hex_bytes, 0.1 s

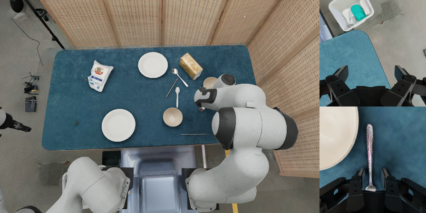R 333 1086 390, 0 100 -1, 62 -1 -79, 31. L -698 915 198, 0 100 -1, -94 1 33, 85. Camera 1107, 1 95 32, 100 -1 0

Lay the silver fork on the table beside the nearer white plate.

7FF7FD812800800800A008008008007FF7FD7F6003
